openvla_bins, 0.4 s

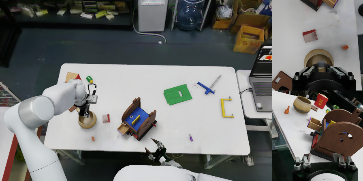R 71 293 1259, -49 -38 79, 54 -84 -8, 61. L -275 144 1307, 1 50 86, -15 86 -50, 16. Camera 1338, -2 -46 -89

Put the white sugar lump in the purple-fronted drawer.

128 128 128 128 128 128 176 163 138 123 133 142 150 29
